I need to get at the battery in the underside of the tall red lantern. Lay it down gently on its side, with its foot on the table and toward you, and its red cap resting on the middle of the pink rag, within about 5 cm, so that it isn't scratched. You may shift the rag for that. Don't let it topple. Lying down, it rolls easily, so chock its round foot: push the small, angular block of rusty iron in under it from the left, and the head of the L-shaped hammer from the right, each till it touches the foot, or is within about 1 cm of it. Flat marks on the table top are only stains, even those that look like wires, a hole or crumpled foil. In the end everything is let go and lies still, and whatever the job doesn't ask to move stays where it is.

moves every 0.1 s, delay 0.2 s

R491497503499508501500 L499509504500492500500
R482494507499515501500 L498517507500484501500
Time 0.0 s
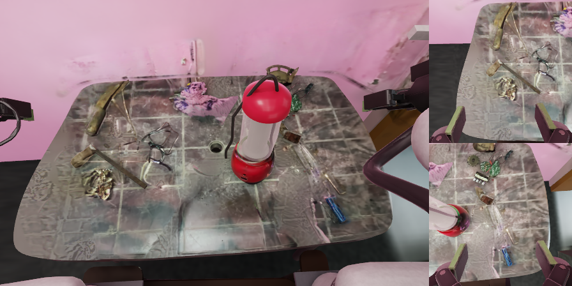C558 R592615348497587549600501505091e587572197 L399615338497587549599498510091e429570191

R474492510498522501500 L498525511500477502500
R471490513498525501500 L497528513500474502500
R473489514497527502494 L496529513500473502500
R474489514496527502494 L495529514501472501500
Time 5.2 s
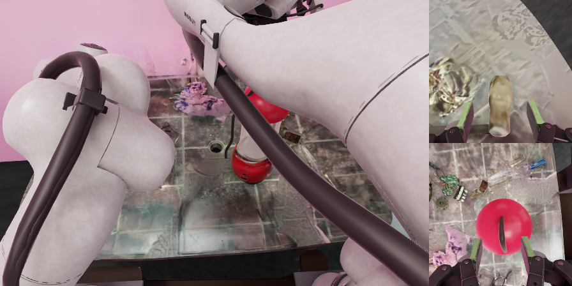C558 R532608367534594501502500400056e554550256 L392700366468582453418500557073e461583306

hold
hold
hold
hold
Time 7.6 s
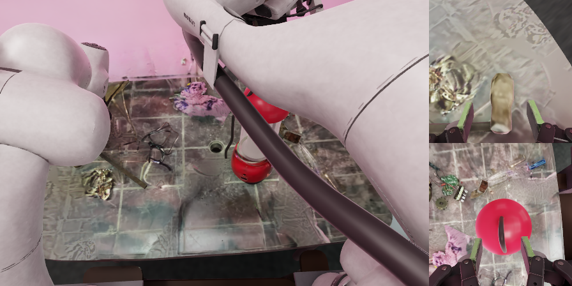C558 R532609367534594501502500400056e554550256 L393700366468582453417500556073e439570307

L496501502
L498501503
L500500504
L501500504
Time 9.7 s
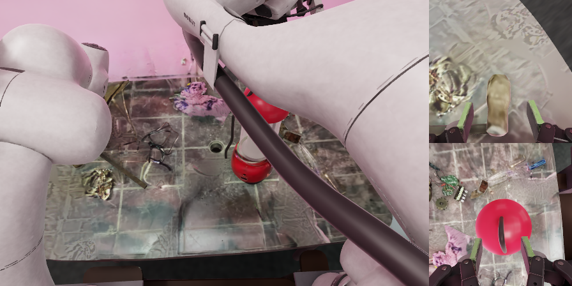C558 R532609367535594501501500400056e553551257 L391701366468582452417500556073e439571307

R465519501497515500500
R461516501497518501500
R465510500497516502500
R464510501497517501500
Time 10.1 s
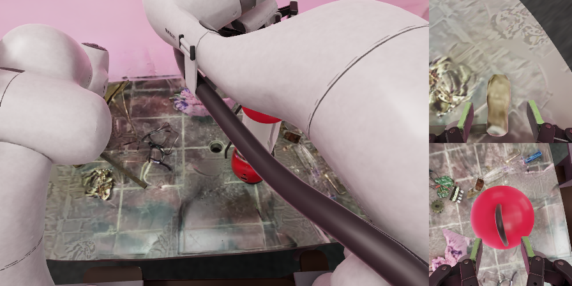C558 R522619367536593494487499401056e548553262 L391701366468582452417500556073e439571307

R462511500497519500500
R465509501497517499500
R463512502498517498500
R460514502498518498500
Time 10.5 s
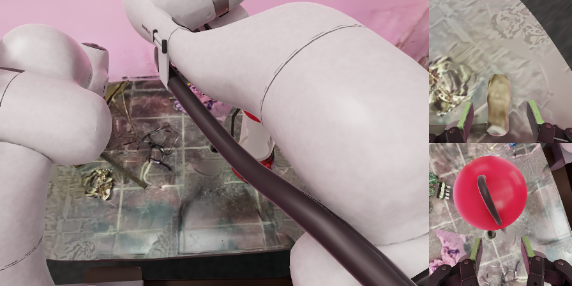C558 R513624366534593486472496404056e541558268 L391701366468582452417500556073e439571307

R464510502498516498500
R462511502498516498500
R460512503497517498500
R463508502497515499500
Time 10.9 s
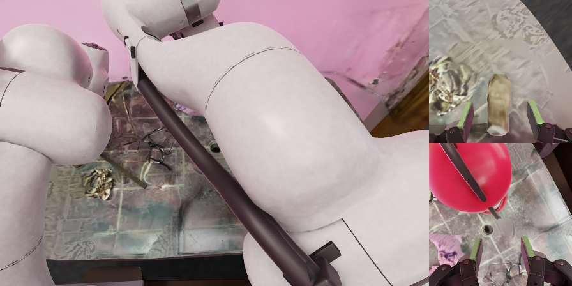C558 R505631366533592481459495409056e533565272 L392701366468582452417500556073e439571307

R461509503497516499500
R458511503497517499500
R462507502498515499500
R461508502498516499505
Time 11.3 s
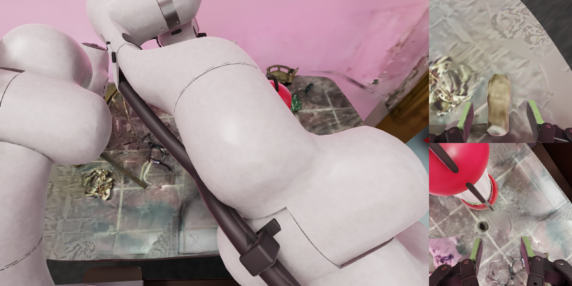C558 R494638366530591473444494418056e526574279 L392701366468582452417500556073e439571307

R458509501497517499505
R462505500497515500500e492530531
R473498500498510500500e498520524 Le500499499
R484492501499505499500e503509517 Le500499499
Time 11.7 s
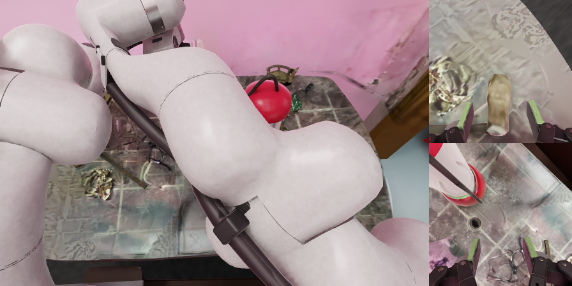C558 R484645366526591467432493427061e522581285 L391701366468582452417500556073e439571307

R477495499499508499500
R478491497498508501500e508504520 Le500499499
R481489497498506502500e511499518 Le500499499
R488486498498504502500e512494515 Le500499499
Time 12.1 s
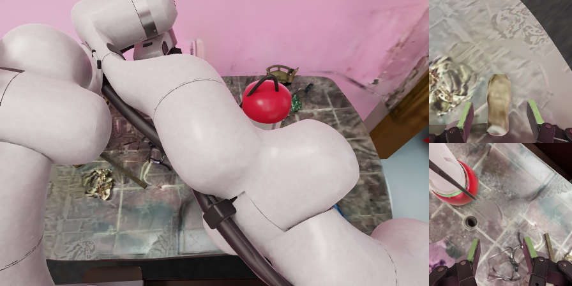C558 R481648366527590466428495431061e521585289 L391701366468582452417500556073e439571307

R491483497499503502500e514491512 Le501500499
R493480497e515487510 Le501500499
R492478496e515485508 Le501500499
R492478496500501503500
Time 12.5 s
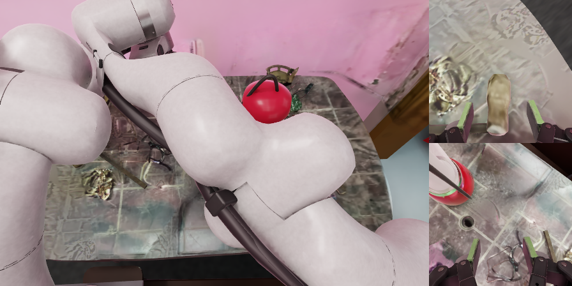C558 R480650367527589464427495432061e523586292 L391700366468582452417500556073e439571307

R495483497
R498492498
R501501498
R502507499
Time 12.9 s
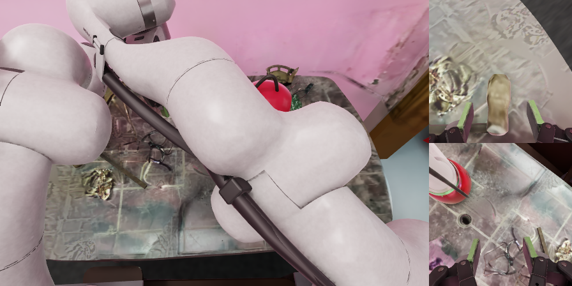C558 R477642366523591464427491432061e526582293 L392700366468582452417500556073e439571307

R502508499
R502507500
R503505501
R502504501
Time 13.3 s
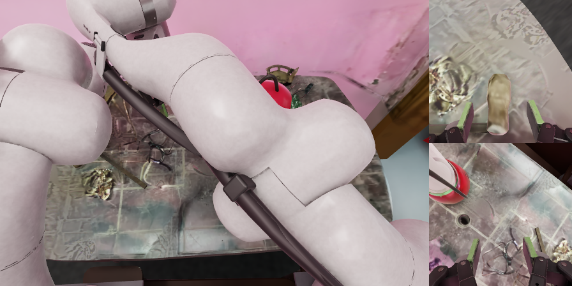C558 R477643365523590463427492432061e526582293 L392700366468582452417500556073e439571307

R502502501
hold
R501499501
R501498501
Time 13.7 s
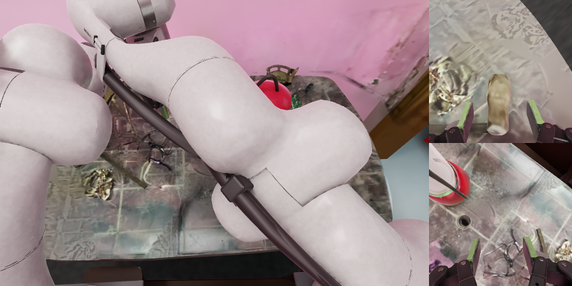C558 R478645366524590463426492433061e526583293 L392700366468582452417500556073e439571307

hold
hold
hold
R498500499
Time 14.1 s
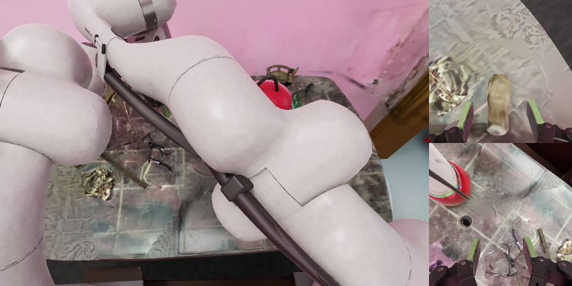C558 R478644366524590463426493433061e526583293 L392700366468582452417500556073e439571307

R498500499
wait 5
R513486500500493501500
R527472499501485502500
R539459498502478502500
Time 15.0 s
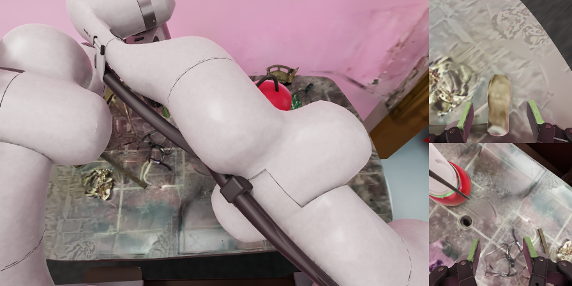C558 R479643366526590465427494432061e526581292 L392700366468582452417500556073e439571307

R546450494501474504500e511462461
R547448491500472505500e516457457
R549451491500471506500
R549457492499470505500
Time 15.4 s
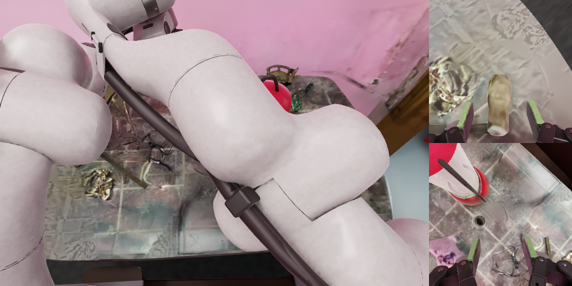C558 R489630368532591474440498420061e528576286 L392700366468582452417500556073e439571307

R549463493499470506500
R549470493499470506500
R548475493499470506500e546455461
R548484492498472506500e551458463
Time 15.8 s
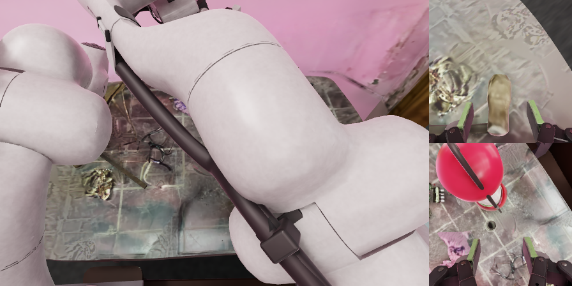C558 R506613368537592487464501407061e535564274 L392700366468582452417500556073e439571307

R546492492497474505500
R543500493497476505500
R530507495497480504500
R524512496497482504495
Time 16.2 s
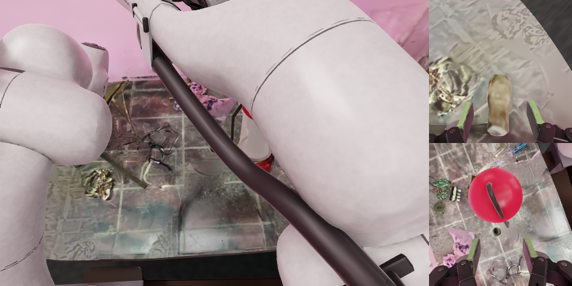C558 R520605367537593495482502402061e546555266 L392700366468582452417500556073e439571307

R520514499497483503495
R519513501497484502500
R517513502498485501500
R515512503499486500500e505497488
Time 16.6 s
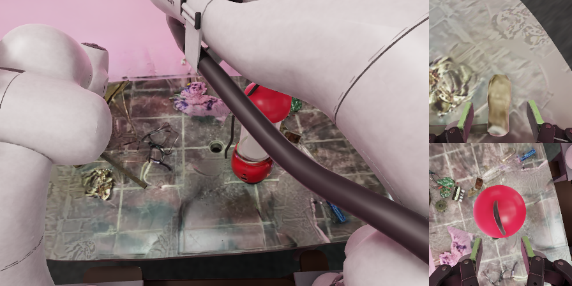C558 R526605366534594497490500400056e555550262 L392700366468582452417500556073e439571307

R513511503499487499500
R512510503500488498500
R512509504500489498500
R513508503500489498500
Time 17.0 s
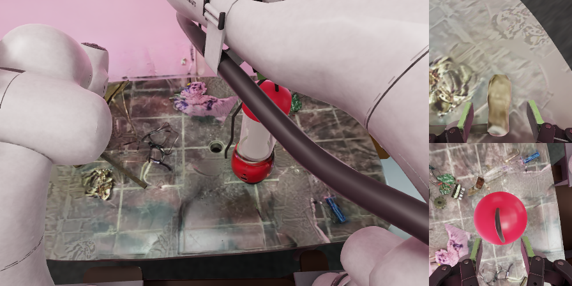C558 R530605366532595498497499400056e558549259 L392700366468582452417500556073e439571307

R512508503500490498500
R509508503501491497500
R505509502500492497500
R503509502500492498500
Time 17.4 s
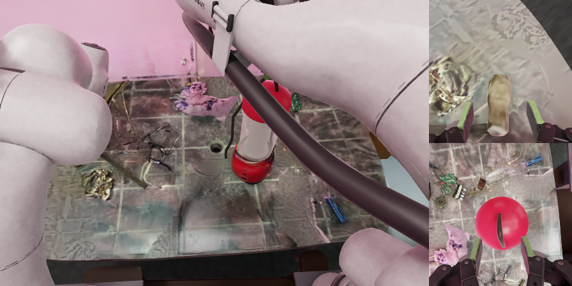C558 R532605366532595499500500400056e558549258 L392700366468582452417500556073e439571307

R502509502500493498500
R502509503500493498500
R502508502500494498500
R502505501500496498500
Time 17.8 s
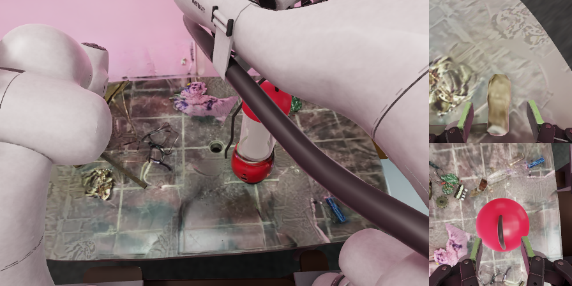C558 R532606367532595501503500400056e557549257 L392701366468582452417500556073e439571307

R501502500
hold
hold
hold
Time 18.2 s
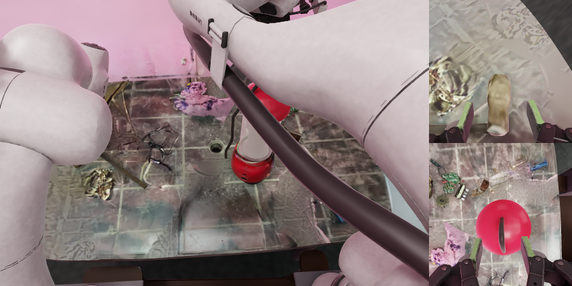C558 R533608367534594502506500400056e556549256 L391701366468582452417500556073e439571307

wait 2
R504510501500501501495 L499510496500500500492
R507520502500501501495 L498520492500499500492
R509527501500501500486 L496528490500499500491
R509530499499501500490 L495531489e514516509
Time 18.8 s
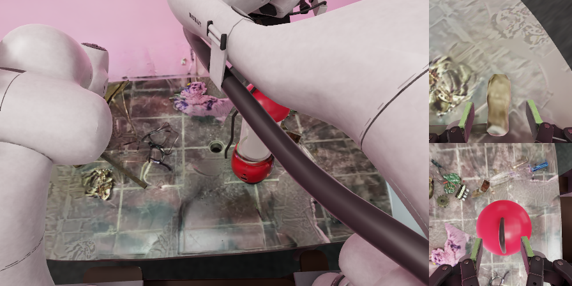C558 R534609367534594502506500400051e556550255 L391702366468582453417500556065e440572308

R506521498499501500492 L497523492e512513507
R503512498 L498513496
R500504498 L500504499
R498501498
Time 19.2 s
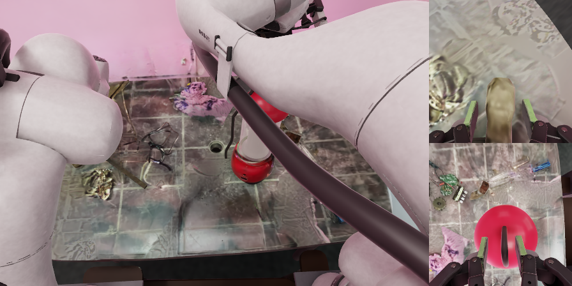C558 R537616368534594501506499400041e556550255 L390710363468582452417500555062e442575310

R498500498501500501460 L500498500500501500460
R498501498501500501460 L500499500500500500460
R498501498500500501462 L501499499500500500460
R499501499500500500472 L501500499500500500460
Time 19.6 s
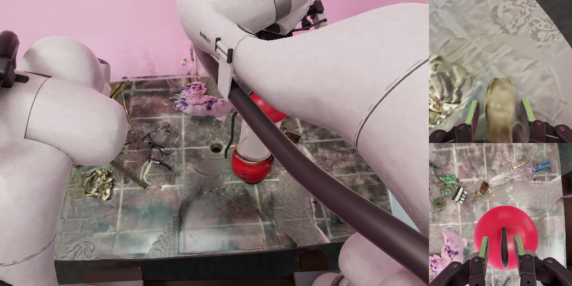C558 R536616367534594502506500400022e556550255 L390710363468582452417500556045e443576310

R499501500500500500483 L501500499500500500460
R500501500500500500489 L501500499500500500460
R500501501500500500489 L501500499500500500460
R500501501500500500489
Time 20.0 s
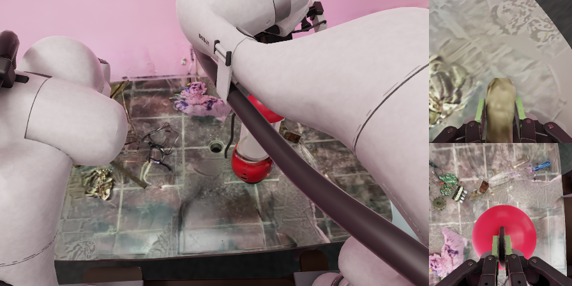C558 R536616367534594502506500400011e556550254 L390710363468582452417500556042e443576310

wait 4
R500488501 L501488499
R500476501 L501477499
R500476501 L501473499
R500476501 L500470499
R500476501 L498470497
R500476501 L497472496
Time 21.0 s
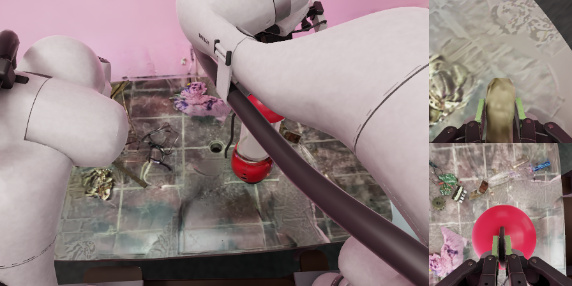C558 R536616367534594502506500400011e556550254 L391708364467582454417499556041e443575309

R500478502 L496473495
R500482501 L496474495
R500488501 L496475496
R501495501 L497478496
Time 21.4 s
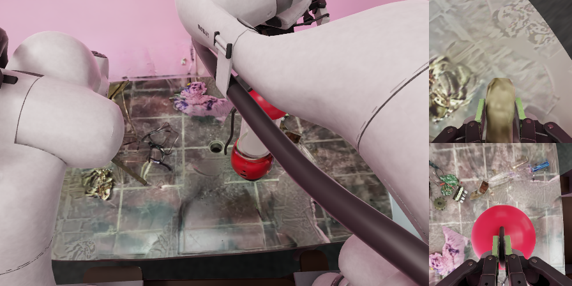C558 R536611367534594502505500400010e556550254 L391704364468583454417499556041e443572307

L497481496
R502502500 L496483496
R502502500 L496484496
R501502500 L496484497
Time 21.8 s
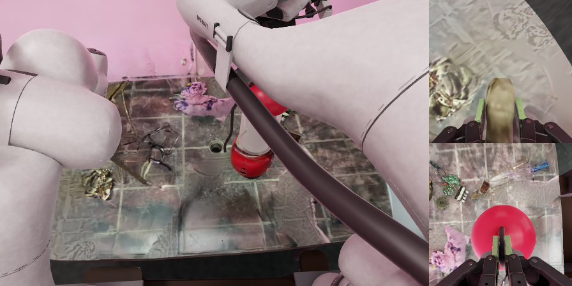C558 R536609367533594502506500400010e556550254 L391702364468583454417499556041e442571306

R501502501 L497486498
R501502501 L499490500
R501502501 L500495500
R501503500
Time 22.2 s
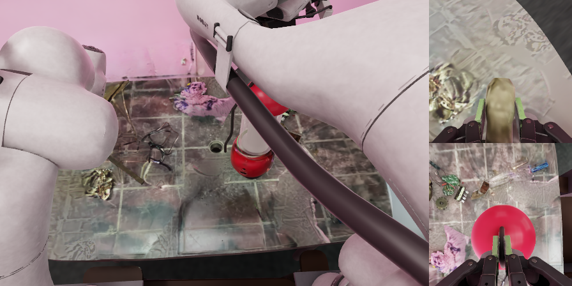C558 R536609367534594502506500400010e556550254 L390699363468582453417500556041e442570305

R500503500 L500502500
R499502500 L500503500
L500503500
L500503501
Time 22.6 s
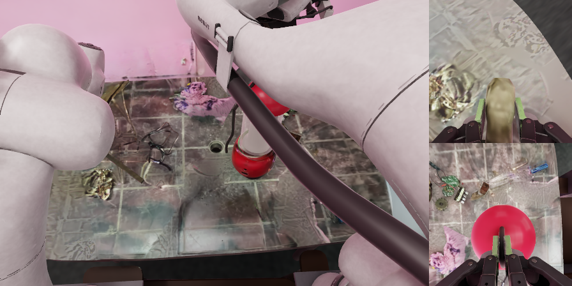C558 R536610367534594501505500400010e556550254 L390698363468582452417500556041e441569305

L500503501
L500502501
L499502502
L499502502
L499502502
L499502502
L499501502
L499501503
L499500503
L500500503
